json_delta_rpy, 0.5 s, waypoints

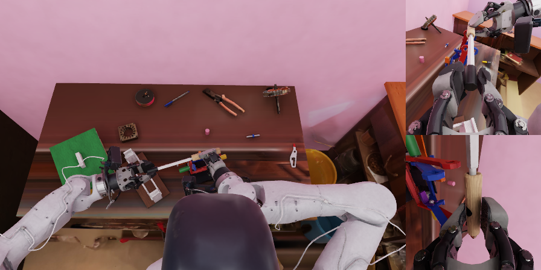R 438 -12 233, 77 40 -50, 47 16 87, 21. L 386 167 230, 30 -95 3, -92 -28 27, 18. Camera 78 14 1111, 45 -2 -90, -1 -100 1

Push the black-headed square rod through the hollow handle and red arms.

{"right": {"position": {"x": -0.1, "y": 0.1, "z": 0.0}, "grip": 0.00}, "left": {"position": {"x": -6.5, "y": 27.4, "z": -17.9}, "rotation": {"roll": 0.3, "pitch": 0.3, "yaw": 0.7}, "grip": 0.00}}
